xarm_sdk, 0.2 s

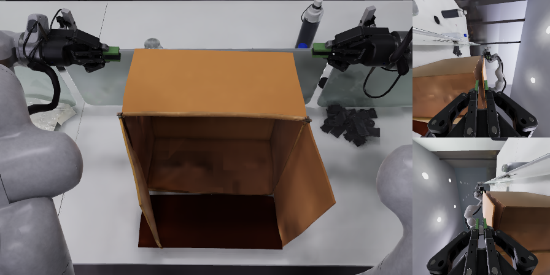R 564 -258 468, 4 100 -1, 1 -1 -100, 14. L 590 245 433, 0 -100 -8, -1 -8 100, 18. Camera 1 1 1067, 48 1 -88, 0 -100 -1
right.set_servo_cartesian([563.8, -258.0, 468.5, -90.8, -0.7, -2.4])
right.set_gripper_position(127)
left.set_servo_cartesian([590.4, 245.3, 432.7, 94.7, -0.6, 0.0])
left.set_gripper_position(167)

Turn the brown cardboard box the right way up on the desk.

right.set_servo_cartesian([581.9, -258.4, 436.3, -90.3, 1.2, -1.9])
right.set_gripper_position(129)
left.set_servo_cartesian([595.9, 242.3, 439.2, 92.2, 0.3, -1.1])
left.set_gripper_position(169)
